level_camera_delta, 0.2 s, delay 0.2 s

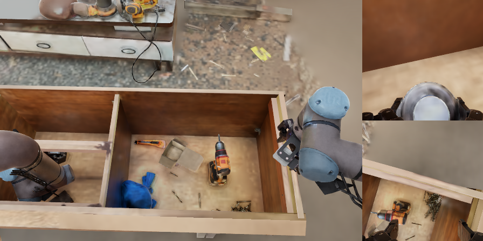R 318 865 336, 0 100 0, 24 0 -97, 87. L -575 1347 538, 22 80 56, 95 -3 -33, 78. Camera 1408, 0 89 46, 100 0 0

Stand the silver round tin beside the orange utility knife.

R500500500500500500501 L608494460505563491461
